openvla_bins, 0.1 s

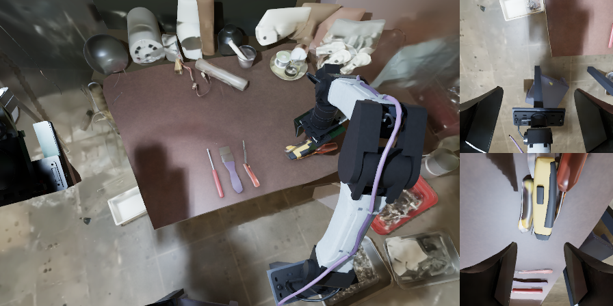R 238 -39 798, 13 38 92, 49 78 -39, 57. L -308 50 431, -9 -7 99, 97 -25 7, 87. Camera 800, 0 -38 -93

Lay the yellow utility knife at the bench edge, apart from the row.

128 128 128 128 128 128 168 126 128 126 128 128 128 255
